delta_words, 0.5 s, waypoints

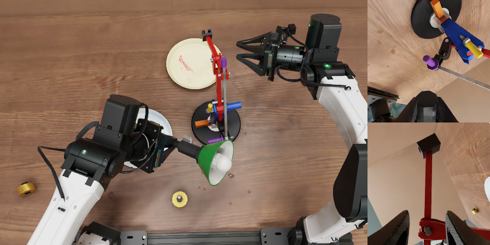R 128 662 407, -93 23 30, 9 90 -42, 33. L -38 700 190, 62 74 26, 23 -49 84, 16. Camera 917, -1 95 32, 100 1 0

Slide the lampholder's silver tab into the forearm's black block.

R left 21 down 6 away 11 tipnear 1 ccw 1 tipleft 1 close 1 L right 0 tipaway 0 close 16
